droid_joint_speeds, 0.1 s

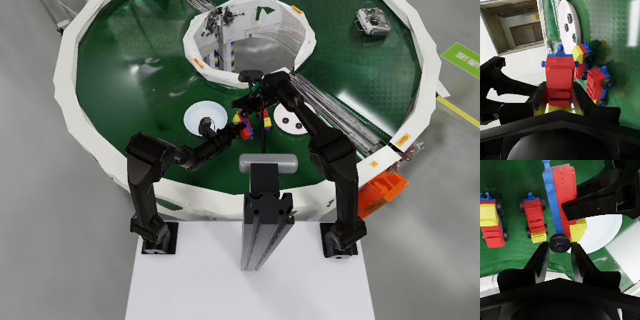R joints 32 122 -114 13 64 12, 420 19 150, 24 36 -90, -34 90 27, 27. L joints -27 111 -36 24 -60 -87, 379 27 107, 69 -70 -20, 0 28 -96, 31. Camera -191 30 936, 47 0 -88, 3 -100 1

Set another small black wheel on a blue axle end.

[0.00, -0.02, 0.08, 0.01, -0.06, -0.01, 0.82, 0.00, 0.00, 0.00, 0.00, 0.00, 0.00, 0.83]
